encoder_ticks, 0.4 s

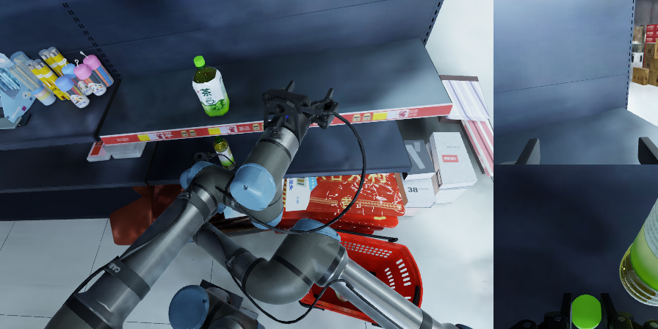R joints -16 -168 -30 -48 64 46, 510 566 -341, 55 23 -80, 38 -93 0, 29. L joints -96 -76 -121 9 92 0, 533 125 221, 99 -8 -12, -8 -100 0, 87. Camera 71 0 674, 42 35 -83, 38 -91 -19
1869,139,1706,1502,2771,2571,29,958,1186,666,2147,3095,2046,87

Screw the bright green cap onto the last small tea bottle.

1869,153,1700,1495,2771,2571,0,958,1186,666,2147,3095,2046,88
